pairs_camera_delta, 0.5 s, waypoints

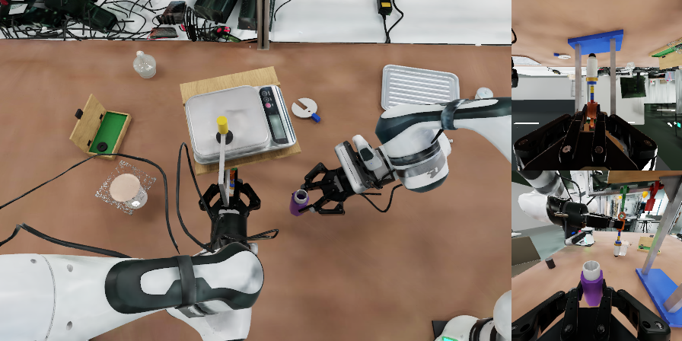R 111 79 899, -87 43 25, -30 -86 41, 40. L -58 10 827, -2 -82 57, -100 2 -1, 22. Camera 1023, -1 -42 -91

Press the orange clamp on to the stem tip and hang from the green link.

R: position x=+0 y=+0 z=+0 grip=-40 | L: position x=+3 y=+1 z=+1 rotation rx=+0.4 ry=+1.2 rz=+0.1 grip=+24
